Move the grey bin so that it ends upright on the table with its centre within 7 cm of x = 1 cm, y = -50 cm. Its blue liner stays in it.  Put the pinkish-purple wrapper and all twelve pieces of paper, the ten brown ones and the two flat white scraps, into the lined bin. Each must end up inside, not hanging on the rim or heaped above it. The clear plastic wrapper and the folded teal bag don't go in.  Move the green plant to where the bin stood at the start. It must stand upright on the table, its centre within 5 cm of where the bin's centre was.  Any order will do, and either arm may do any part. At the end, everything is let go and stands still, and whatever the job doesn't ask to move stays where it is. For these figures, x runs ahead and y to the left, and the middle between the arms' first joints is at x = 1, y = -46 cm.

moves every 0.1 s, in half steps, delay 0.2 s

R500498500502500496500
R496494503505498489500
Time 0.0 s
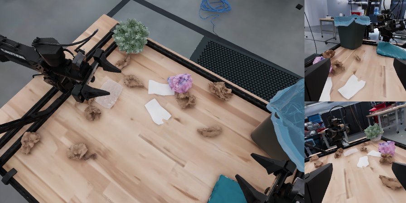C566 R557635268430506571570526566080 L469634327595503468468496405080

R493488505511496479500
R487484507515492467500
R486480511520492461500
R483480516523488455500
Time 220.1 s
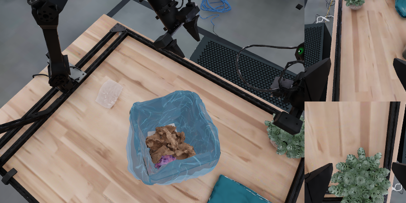C566 R592639305500600501558499582079 L528628354558567454437501422079

done
